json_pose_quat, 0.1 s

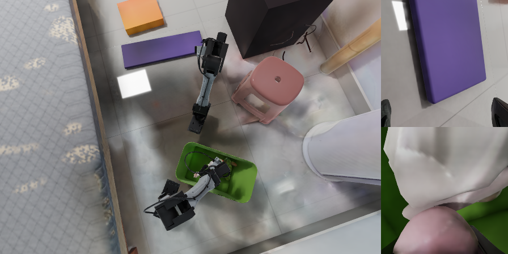R 167 -42 118, 1 3 -100, 95 -31 0, 45. L -147 704 119, -66 32 -68, -31 71 63, 86. Camera 47 -11 1180, -7 18 -98, 93 36 0
{"right": {"position": [0.167, -0.042, 0.118], "rotation": [0.007, -0.808, -0.589, -0.012], "gripper": 0.045}, "left": {"position": [-0.147, 0.704, 0.119], "rotation": [0.295, 0.268, -0.876, -0.272], "gripper": 0.086}}

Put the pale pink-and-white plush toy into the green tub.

{"right": {"position": [0.153, -0.042, 0.096], "rotation": [0.000, -0.743, -0.669, -0.001], "gripper": 0.040}, "left": {"rotation": [0.295, 0.269, -0.876, -0.271]}}
